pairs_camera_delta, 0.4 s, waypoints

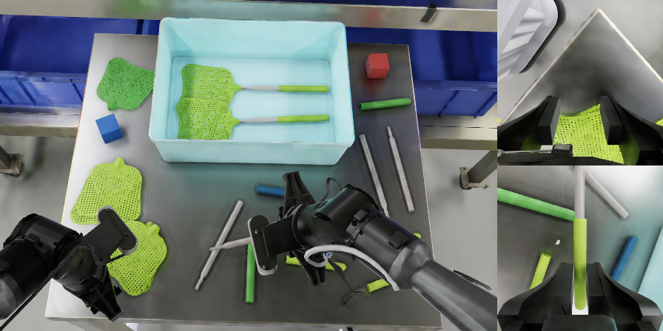R 60 103 817, -22 18 96, -22 -97 13, 12. L -234 184 821, 0 40 92, -66 -69 30, 45. Camera 842, 3 -41 -91

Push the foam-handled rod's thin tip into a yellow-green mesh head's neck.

R: grip=-12 | L: position x=+12 y=-21 z=-5 rotation rx=+1.6 ry=+1.0 rz=-0.3 grip=-7
